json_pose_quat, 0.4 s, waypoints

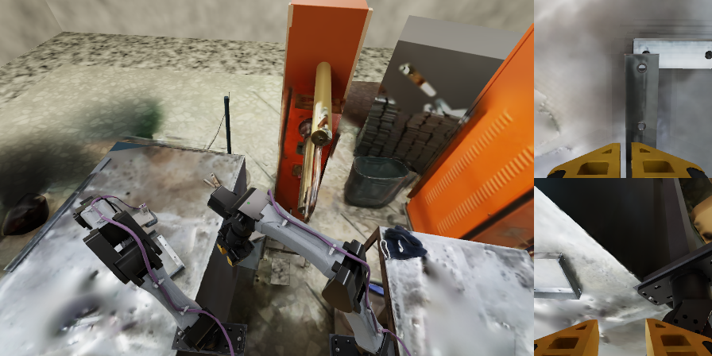R 177 189 182, -16 32 -93, -69 -71 -12, 23. L 263 539 46, 20 -15 -97, -64 -77 -1, 1. Camera -94 67 852, 65 4 -76, 9 -100 2
{"right": {"position": [0.177, 0.189, 0.182], "rotation": [0.120, -0.915, 0.361, 0.137], "gripper": 0.023}, "left": {"position": [0.263, 0.539, 0.046], "rotation": [0.037, 0.933, -0.338, 0.122], "gripper": 0.001}}

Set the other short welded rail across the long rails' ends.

{"right": {"position": [0.177, 0.188, 0.181], "rotation": [0.122, -0.913, 0.364, 0.136]}, "left": {"position": [0.261, 0.534, 0.023], "rotation": [0.047, 0.933, -0.337, 0.116], "gripper": 0.000}}
